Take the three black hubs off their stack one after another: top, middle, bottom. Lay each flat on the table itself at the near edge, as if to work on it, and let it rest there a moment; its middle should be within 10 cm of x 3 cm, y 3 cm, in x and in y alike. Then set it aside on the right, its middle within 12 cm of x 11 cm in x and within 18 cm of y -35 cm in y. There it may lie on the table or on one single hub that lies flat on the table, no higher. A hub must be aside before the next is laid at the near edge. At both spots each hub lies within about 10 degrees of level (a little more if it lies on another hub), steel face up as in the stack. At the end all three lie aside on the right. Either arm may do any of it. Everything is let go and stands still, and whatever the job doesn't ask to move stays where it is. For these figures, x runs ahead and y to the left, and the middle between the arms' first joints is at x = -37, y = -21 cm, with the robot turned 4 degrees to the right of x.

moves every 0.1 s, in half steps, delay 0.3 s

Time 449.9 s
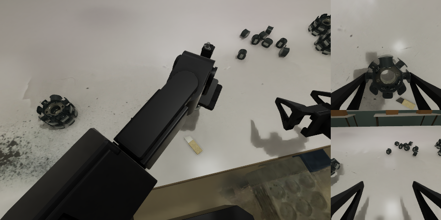C561 R581588309480538590598500522099e619597199 L522601321514594533590501457084e465555244

L536520517
L532526517498502500490
L537526515
L535518509498504500490
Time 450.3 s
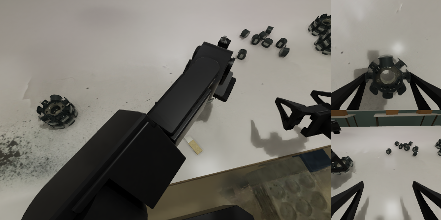C561 R581588309480538590598500522099e619597199 L530603327515593532589501454084e474553250

L525516506
L516518503
L516520501
L520520498
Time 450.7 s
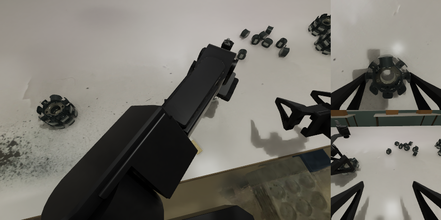C561 R581588309480538590598500522099e619597199 L533607329516594531588501453084e478553252

L522520496
L522522494
L519522492
L521518490
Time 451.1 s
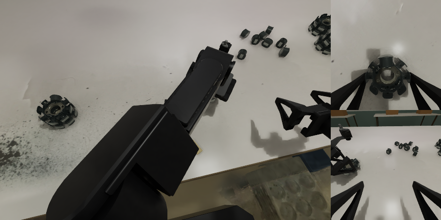C561 R581588309480538590598500522099e619597199 L533609330516594532588501453084e479553252

L521516490
L521516490
L521516490
L521514490498502498517
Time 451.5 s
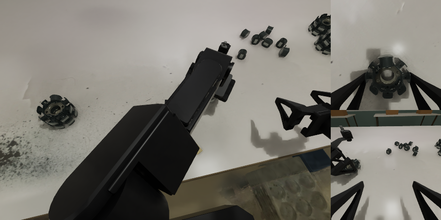C561 R581588309480538590598500522099e619597199 L533610330515594532589501454084e480553252

L521514490498504498517
L517510490498502500514
L505512492
L501512492
L499510494
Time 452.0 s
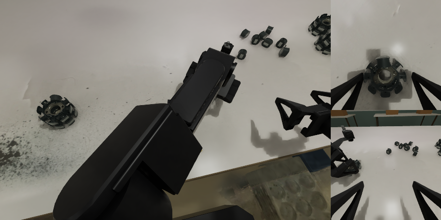C561 R581588309480538590598500522099e619597199 L535610330517593532588501452099e481553253

L500506498
hold
hold
hold
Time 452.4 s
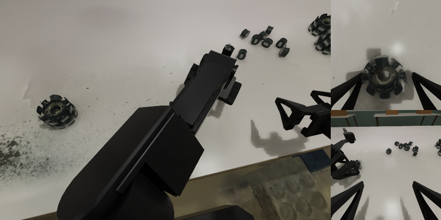C561 R581588309480538590598500522099e619597199 L535611329516594531588501452100e481553252

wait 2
L494492503
L489486507
L485474511
L479466512
L479442514
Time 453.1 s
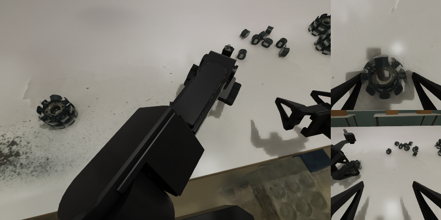C561 R581588309480538590598500522099e619597199 L535611329516594530588501452100e481553252

L473424512
L451430508508494499500
L430442502508490497500
L415462491506488499500
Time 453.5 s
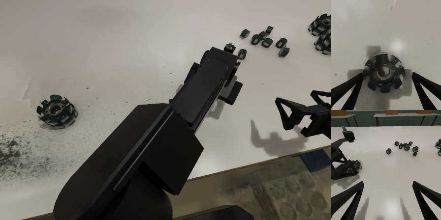C561 R581588309480538590598500522099e619597199 L535608328515595528587501451100e479552252

L415472487506486499500
L420480483506488499500
L424486479504488500500
L418486481504488500500
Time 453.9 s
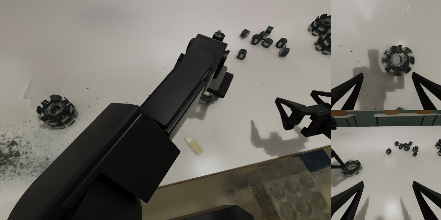C561 R581588309480538590598500522099e619597199 L522599327512594533591503458100e469551249

L416482483506488499500
L414482483506486501500
L416484481506488501500
L418484481506488499500e441486463
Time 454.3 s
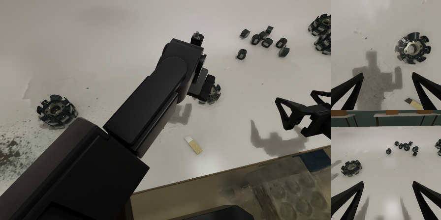C561 R581588309480538590598500522099e619597199 L511598323509593534593504463100e460552243

L416482481506486499500e442482461
L412482480504488504500
L420482481504490504500
L422484479504488502500
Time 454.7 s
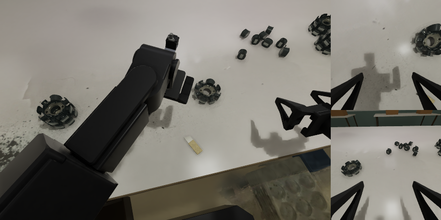C561 R581588309480538590598500522099e619597199 L494596320506592538596505473100e449551236

L420486477504488502500
L416482479506488501500
L416482479506486499500
L418482477506486499500
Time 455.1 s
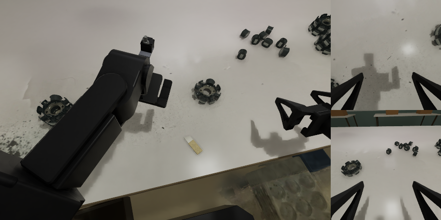C561 R581588309480538590598500522099e619597199 L483596316501592539597509478100e442549230

L418482477504486502500
L418482477504488502500
L418480479506488499500
L414482477506486499500
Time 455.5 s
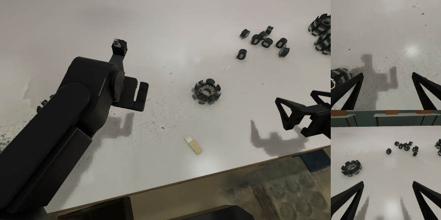C561 R581588309480538590598500522099e619597199 L469595312497591541598510486100e435548223

L416482477504486502500
L418482477504488502500
L418480479506488501500
L412484476504486502500
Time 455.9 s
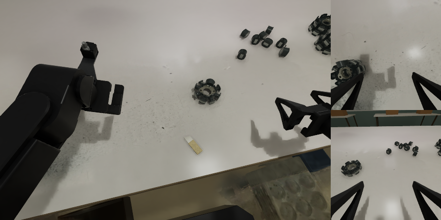C561 R581588309480538590598500522099e619597199 L453593308492590542599511495100e429545215

L412486476504486502500
L414490479504484502500
L422494483502486502500
L435494486502490502500
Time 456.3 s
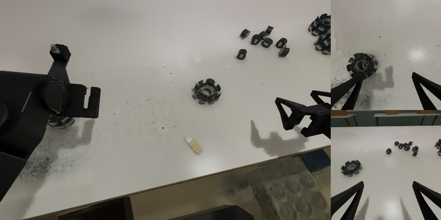C561 R581588309480538590598500522099e619597199 L440591305489589545599512501100e425543209

L445500493502490502500
L451504494502492502500
L459506495502494500500
L463504495502494500500
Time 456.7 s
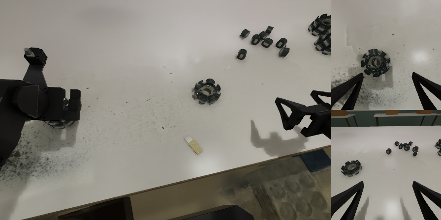C561 R581588309480538590598500522099e619597199 L432592303486588545599513506100e423542206

L466500497502492500500
L472494496502494500500
L480496500
L482500504
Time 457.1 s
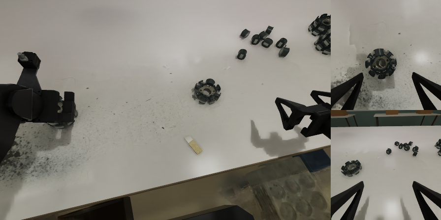C561 R581588309480538590598500522099e619597199 L427595303484588545599514508100e423542205

L482504506
L486502503
L494496505
L500494504
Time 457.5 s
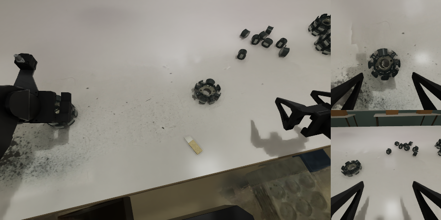C561 R581588309480538590598500522099e619597199 L424596303483588545599514510100e423542205

L498494504
L498494504
L498494504
L498492504
L498492504
L500494502
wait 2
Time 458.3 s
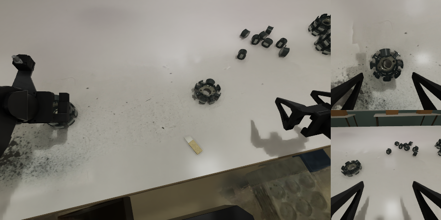C561 R581588309480538590598500522099e619597199 L424596304483588545599514510100e423542205

hold
L498508504
L497516508
L495522506
L494518503
L492516501
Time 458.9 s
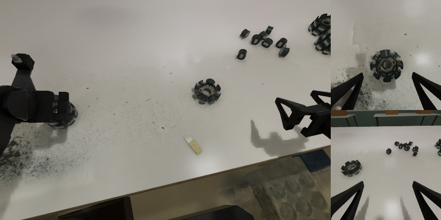C561 R581588309480538590598500522099e619597199 L424597305484587546599513510100e423542206

L494518503
L496520504
L496520504
L494514503
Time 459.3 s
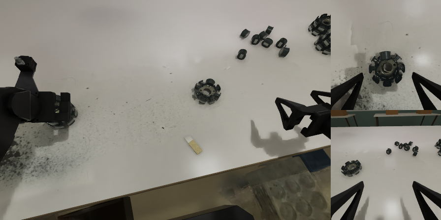C561 R581588309480538590598500522099e619597199 L423599306484587546599513511100e424543207

L494506501
hold
hold
hold
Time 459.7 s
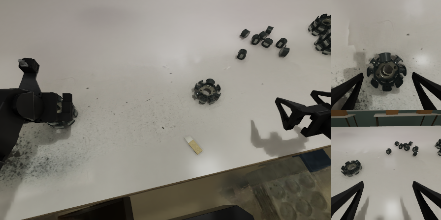C561 R581588309480538590598500522099e619597199 L422602306484588546599512511100e425544208

L496504502
L496510504
L497516508
L497520508
L497516506
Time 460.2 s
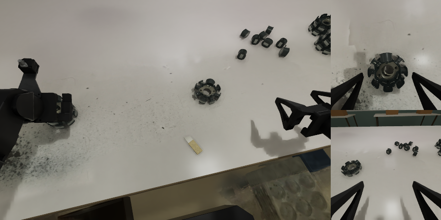C561 R581588309480538590598500522099e619597199 L422602307484587546599512511100e426544209

L494514505
L496508502498500502471
L498504500498500502471
L500500502500500500483
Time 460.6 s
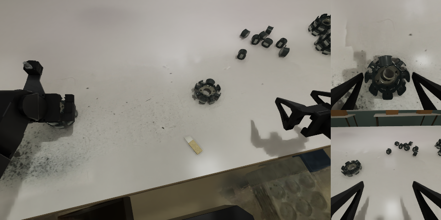C561 R581588309480538590598500522099e619597199 L422605308484588546599512511100e427545210

L500500500500500500487
L500500500500500500487
L500500500500500500487
L498492500
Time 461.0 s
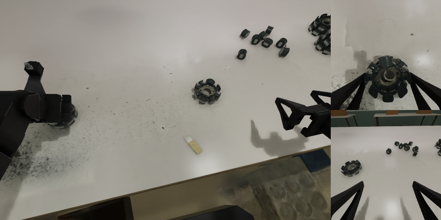C561 R581588309480538590598500522099e619597199 L421606308484588545599513511085e427545211

L498484500
L498468502
L496454502
L500444504
L496440500
L492456497
L492472499
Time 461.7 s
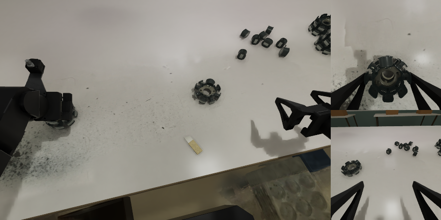C561 R581588309480538590598500522099e619597199 L423603308484589543599513510085e427544211

L492482499
L490484499
L490484499
L490486499
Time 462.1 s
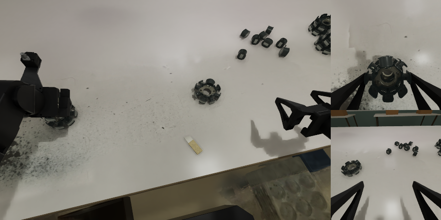C561 R581588309480538590598500522099e619597199 L424599308484588544599513510085e426543210

L492488501
L496492502
L498494502
hold
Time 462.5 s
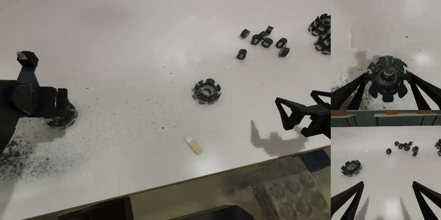C561 R581588309480538590598500522099e619597199 L422598308484588544599514510085e425542210

hold
hold
hold
hold
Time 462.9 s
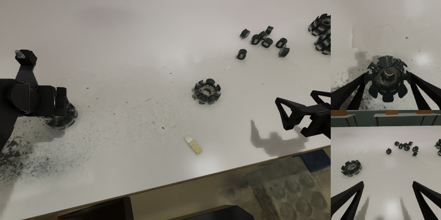C561 R581588309480538590598500522099e619597199 L422597308484588545599513510085e425542209

hold
L514500495500502500490
L527500488498504498490
L550506478498510496490
L564512470498512496490
L571520462495512494490
L573520462495514494490
L571518464497514494490
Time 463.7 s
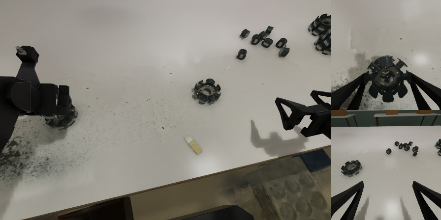C561 R581588309480538590598500522099e619597199 L429594306486588546599512506085e424542207

L571518464497512494490
L571524464496512496490
L573524464496514496490
L573526462495514494490
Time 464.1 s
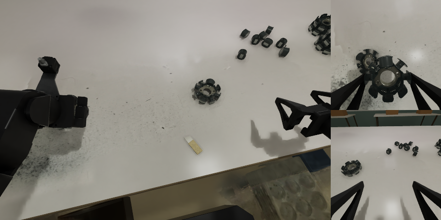C561 R581588309480538590598500522099e619597199 L442596300493589546600508499085e424544204

L575528459495514494490e511530485
L573532460494512497490e513532487
L575532463495512494490
L584530471497514492490
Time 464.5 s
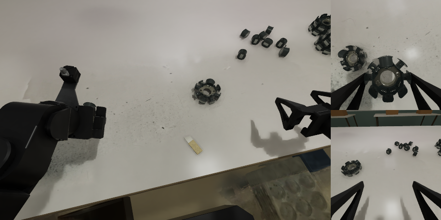C561 R581588309480538590598500522099e619597199 L454597294499589545599505491085e424547201

L584534473497514494490
L564532478498512496490
L552540477495510494490
L544544480496508496490
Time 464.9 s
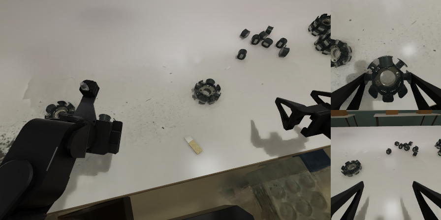C561 R581588309480538590598500522099e619597199 L463600289503589545599503486085e425550199

L544546480496506496490
L543542482496506496490
L533538485496506496490
L527534490
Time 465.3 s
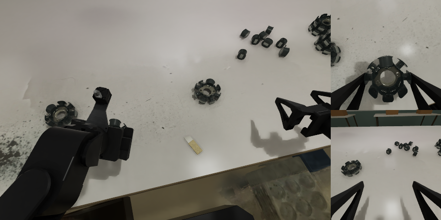C561 R581588309480538590598500522099e619597199 L468604287506589544599502483085e426553199

L523538488
L523540488
L519542488494502501490
L517540490
